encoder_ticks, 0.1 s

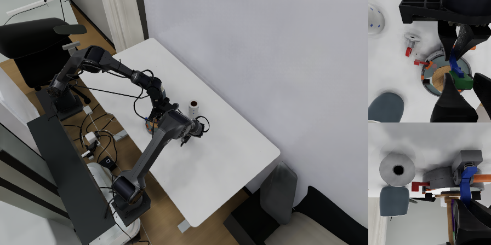R joints 11 152 -85 68 63 30, 335 -46 63, -25 79 -56, -95 -31 -1, 9. L joints -43 135 -95 0 50 27, 326 -24 125, 3 -7 -100, -95 -33 0, 32. Camera -2 -611 1095, 34 43 -84, 78 -62 0
2169,3774,1086,2823,2762,2390,9,1561,3583,972,2046,2614,2353,32

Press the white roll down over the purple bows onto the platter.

2169,3774,1086,2823,2762,2390,0,1561,3583,972,2046,2614,2353,33
